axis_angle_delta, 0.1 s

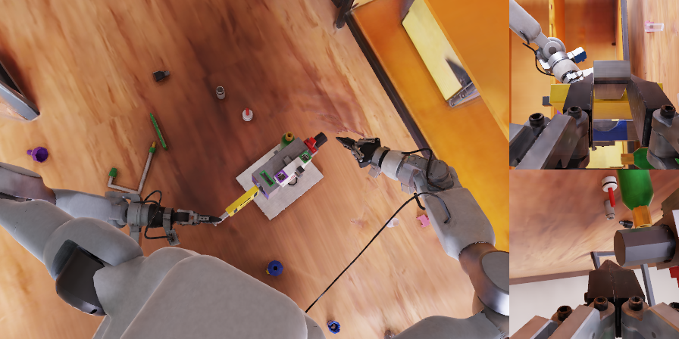R 540 -48 241, 13 86 -49, -97 21 11, 0. L 179 148 220, 41 -91 -1, 2 2 -100, 22. Camera 122 3 1427, 19 10 -98, 46 -89 0

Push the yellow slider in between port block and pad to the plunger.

right position: 0.0 0.0 0.0
left position: 0.3 -0.1 0.1; rotation: -0.96 0.21 0.19 0.3; gripper: 0.0
